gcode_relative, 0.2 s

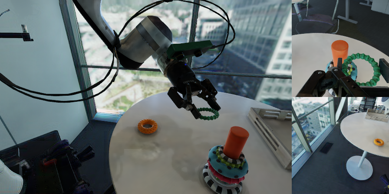R 528 -283 216, -20 -88 -44, -97 23 -3, 63. Camera 203 -437 432, 54 70 -47, 79 -61 0

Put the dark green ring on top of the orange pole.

G91 G1 X4.7 Y-15.7 Z2.5 A-1.0 B0.0 C-0.2 S45.0
